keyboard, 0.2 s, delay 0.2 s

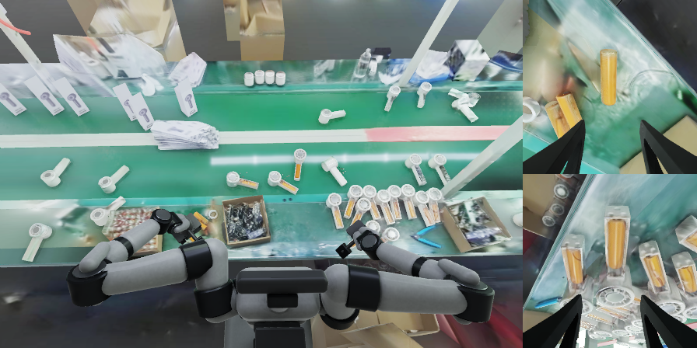R 400 1085 353, 34 91 24, -58 0 81, 49. L -273 1090 359, 0 100 -1, -72 -1 -69, 46. Camera 1196, 0 86 51, 100 -1 0

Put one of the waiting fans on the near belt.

R> f28 x5
